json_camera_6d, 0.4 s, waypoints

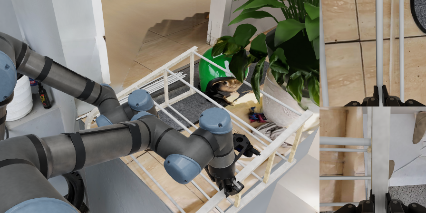R 199 257 924, 22 73 65, 62 41 -67, 17. L 3 163 1201, 21 60 77, 77 -59 25, 8. Camera 953, 0 -79 -62
{"right": {"position": [0.199, 0.257, 0.924], "rotation": [0.754, -0.549, 0.361, 0.620, 0.412, -0.667], "gripper": 0.017}, "left": {"position": [0.003, 0.163, 1.201], "rotation": [-0.603, -0.539, 0.588, 0.768, -0.591, 0.247], "gripper": 0.008}}

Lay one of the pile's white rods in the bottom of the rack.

{"right": {"position": [0.199, 0.257, 0.925], "rotation": [0.758, -0.542, 0.364, 0.617, 0.413, -0.669], "gripper": 0.000}, "left": {"position": [-0.003, 0.203, 1.239], "rotation": [-0.606, -0.454, 0.653, 0.744, -0.615, 0.263], "gripper": 0.000}}
